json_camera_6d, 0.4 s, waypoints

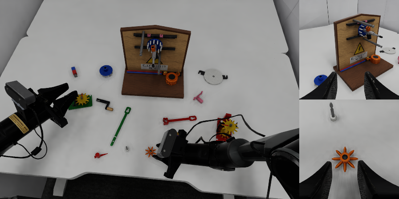R 29 165 673, -66 14 74, 36 -80 47, 29. L -217 -22 571, 62 -57 53, 78 54 -32, 31. Camera 702, 0 -50 -87
{"right": {"position": [0.029, 0.165, 0.673], "rotation": [-0.659, -0.577, -0.481, 0.358, -0.804, 0.474], "gripper": 0.029}, "left": {"position": [-0.217, -0.022, 0.571], "rotation": [0.108, -0.611, -0.784, 0.777, 0.544, -0.317], "gripper": 0.031}}

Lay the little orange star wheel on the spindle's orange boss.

{"right": {"position": [0.009, 0.170, 0.693], "rotation": [-0.660, -0.579, -0.478, 0.356, -0.802, 0.480], "gripper": 0.030}, "left": {"position": [-0.217, -0.022, 0.571], "rotation": [0.108, -0.611, -0.784, 0.777, 0.544, -0.317], "gripper": 0.032}}
